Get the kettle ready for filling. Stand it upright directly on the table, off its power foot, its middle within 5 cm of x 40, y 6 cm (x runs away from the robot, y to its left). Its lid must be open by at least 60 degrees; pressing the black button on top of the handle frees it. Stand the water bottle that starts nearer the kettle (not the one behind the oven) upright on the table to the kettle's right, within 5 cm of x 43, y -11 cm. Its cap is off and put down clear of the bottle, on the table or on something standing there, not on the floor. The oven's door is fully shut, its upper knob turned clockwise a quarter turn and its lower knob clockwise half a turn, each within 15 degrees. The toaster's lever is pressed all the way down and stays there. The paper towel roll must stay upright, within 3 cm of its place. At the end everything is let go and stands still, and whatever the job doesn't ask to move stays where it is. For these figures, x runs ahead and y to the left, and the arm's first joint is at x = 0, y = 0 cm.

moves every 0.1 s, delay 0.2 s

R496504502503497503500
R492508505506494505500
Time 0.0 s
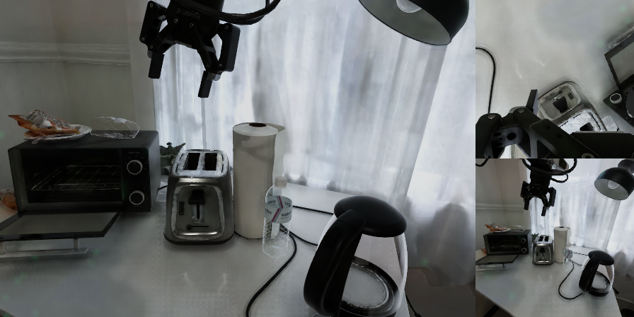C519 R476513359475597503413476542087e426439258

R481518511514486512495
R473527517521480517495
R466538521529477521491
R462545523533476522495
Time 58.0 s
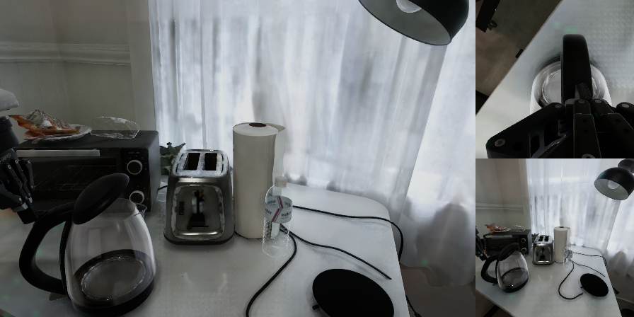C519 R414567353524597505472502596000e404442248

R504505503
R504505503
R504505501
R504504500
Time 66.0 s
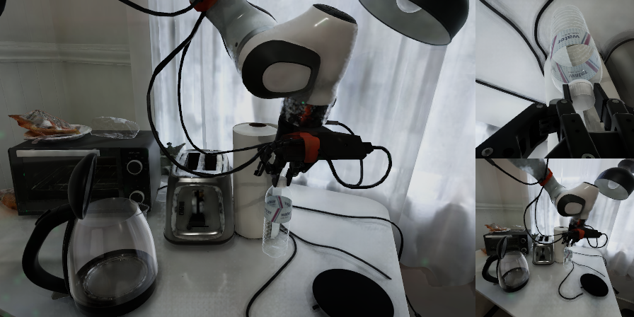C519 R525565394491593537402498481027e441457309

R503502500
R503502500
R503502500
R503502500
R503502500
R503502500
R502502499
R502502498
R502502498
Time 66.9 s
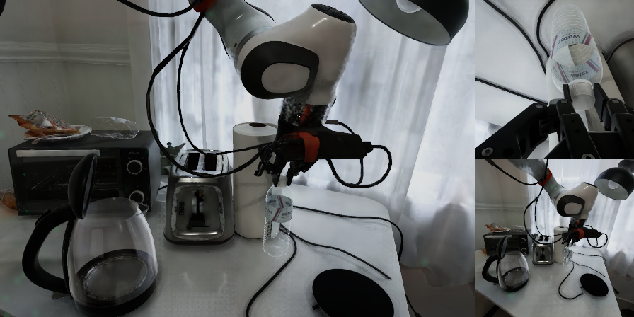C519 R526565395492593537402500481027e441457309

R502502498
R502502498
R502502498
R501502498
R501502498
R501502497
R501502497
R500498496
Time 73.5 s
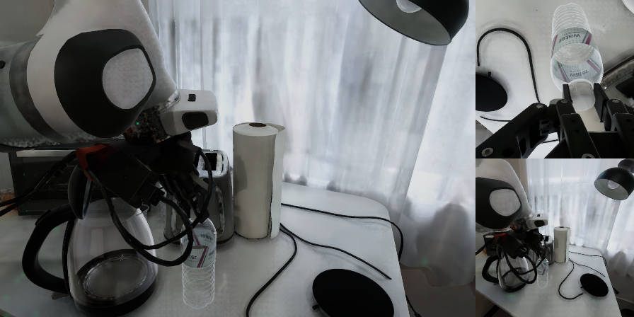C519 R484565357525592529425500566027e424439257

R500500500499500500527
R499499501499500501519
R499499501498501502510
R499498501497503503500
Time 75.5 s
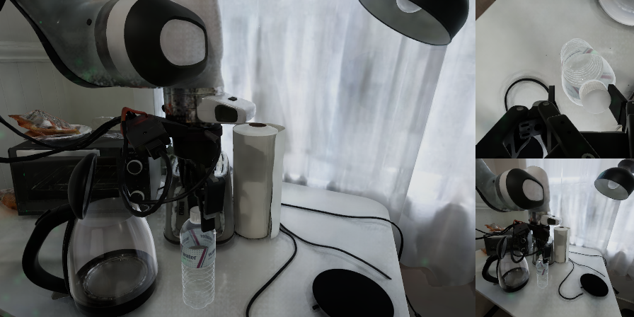C519 R485566354503600500452502587054e429439268

R491496509500500503500
R492496509500500503500
R492496508500500503500
R492496508500500503500
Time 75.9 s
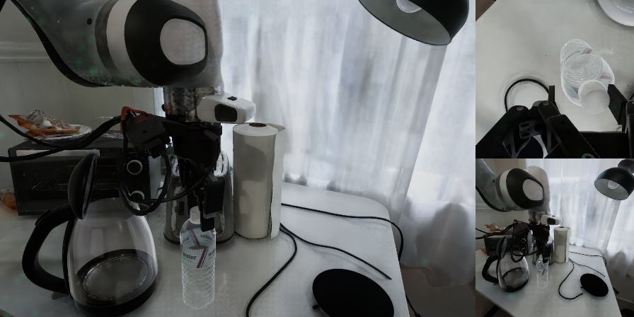C519 R485566354503600500452502588054e429439268

R492496508500500503500
R492496508500500503500
R492496508500500503500
R494496508501501503500
R496498506
R499499502
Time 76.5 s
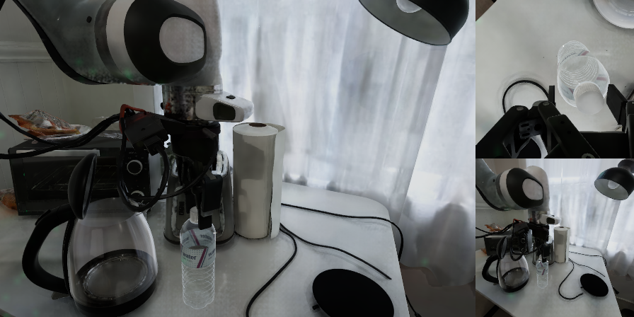C519 R484565355501600500452501588054e429439268

hold
hold
hold
hold
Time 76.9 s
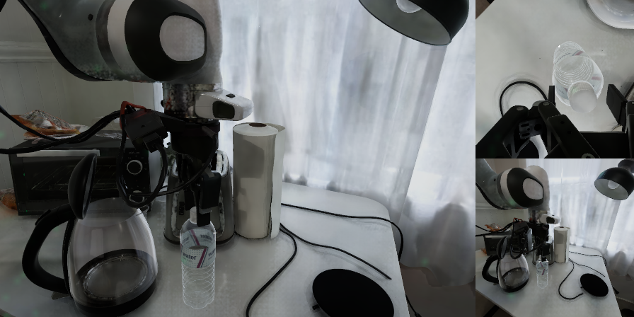C519 R483565356501600500453500588054e429439268

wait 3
R501500501
hold
hold
R502500500
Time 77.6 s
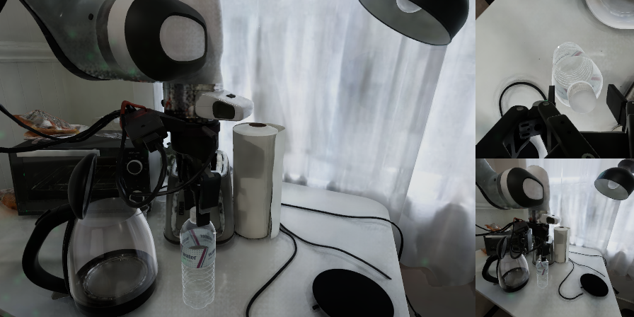C519 R483565356500600500453500588054e429439268

hold
hold
R500500500500499500460
R500501500500499500460
R500501500500500500462
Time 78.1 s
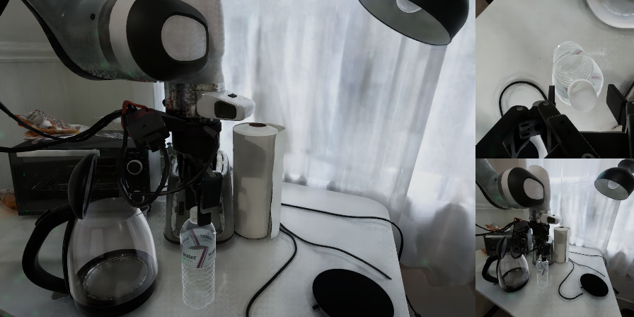C519 R484565356500600500452500588046e429439268

R500501500500500500472
R500500500500500500482
R500500500500500500487
R500500500500500500487
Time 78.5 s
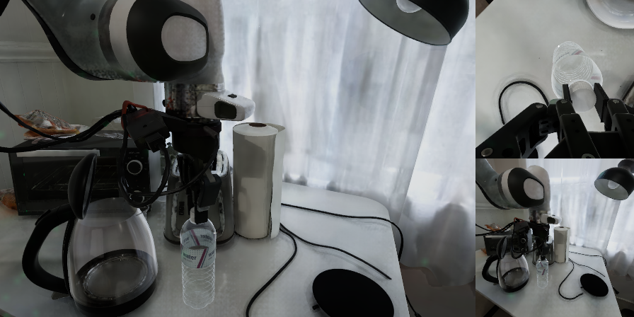C519 R484565356500600500452500588027e429439268

R500500500500500500487
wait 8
R501500500500488500490
R501500500500477500490
R501500500500459500490
R500500500500445500490
R500499500500436500490
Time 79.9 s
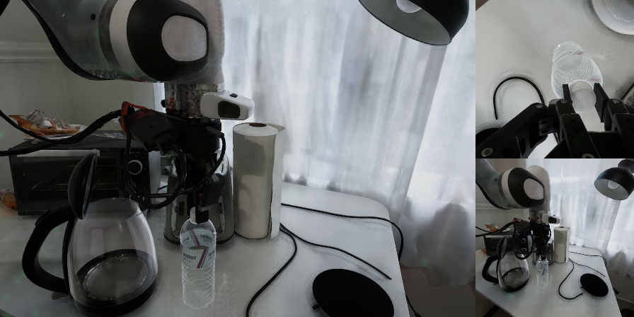C519 R484565356500600500435500576027e430439268

R500499500500433500490
R500499500500431500490
R500499500500430499490
R500499500500430499490
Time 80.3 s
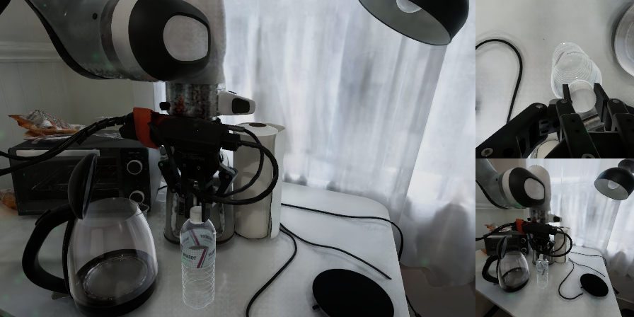C519 R484565356500600500402500518027e430439268

R500499500500430499490
R500500500500439499490
R500501499500448499490
R499502498499467499490
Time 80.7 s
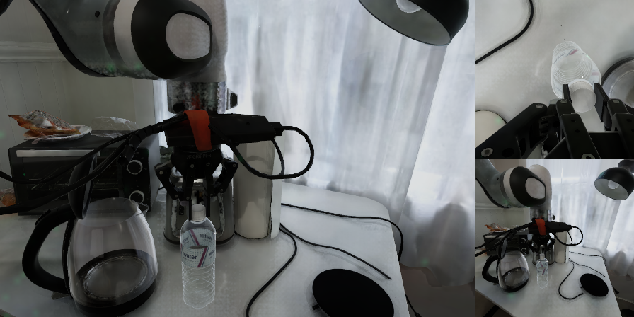C519 R484564357499600501414500450027e431439268

R499503497499482499490
R499499497499491499490
R499496497499495499490
R499489497
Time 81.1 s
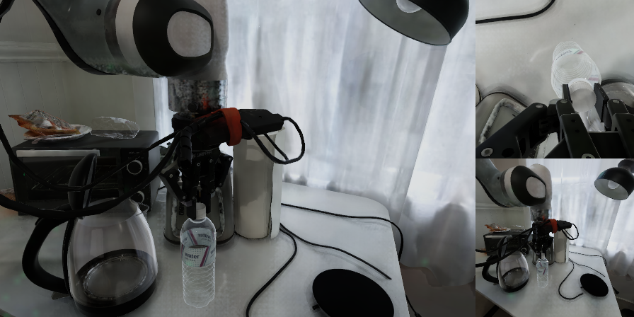C519 R484564357499600501430500429027e431439268

R500483497
R500481497
R500482497
R500487497
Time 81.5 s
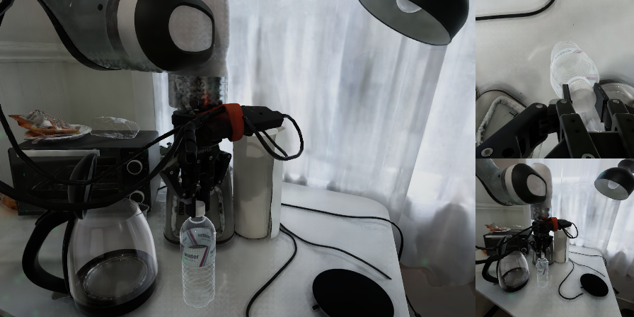C519 R484561357498600499431498428027e431439267

R500491497
R501494497
R501495497
R501496497
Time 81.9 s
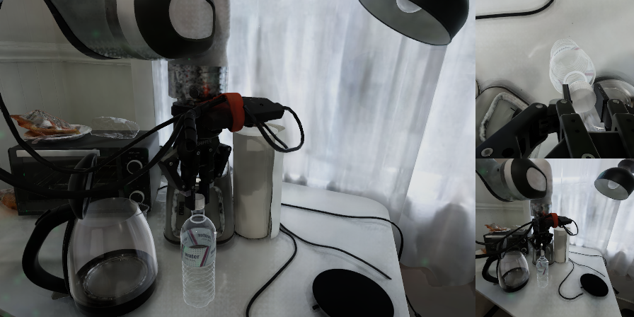C519 R484559357498600500431498428027e430439266

R501496497
R502496497
R502496497
R502496497
R502496497
R502496497
R501496497
R500497498
R498498498
